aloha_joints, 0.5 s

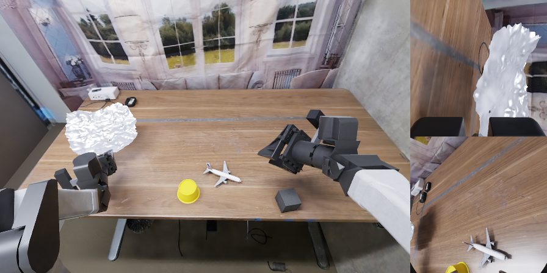R joints 0 79 60 -18 -26 35, 373 -156 183, 72 43 -55, -7 -74 -67, 50. L joints 15 104 41 45 -11 -92, 471 370 95, 84 44 -31, 29 12 95, 2. Camera 23 15 645, 69 2 -73, 1 -100 -2
[0.269, 1.821, 0.717, 0.779, -0.198, -1.610, 0.02, -0.001, 1.387, 1.048, -0.313, -0.448, 0.607, 0.68]

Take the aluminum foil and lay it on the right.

[0.172, 1.652, 0.729, 0.483, 0.059, -1.434, 0.00, 0.017, 1.455, 0.935, -0.058, -0.564, 0.841, 0.68]
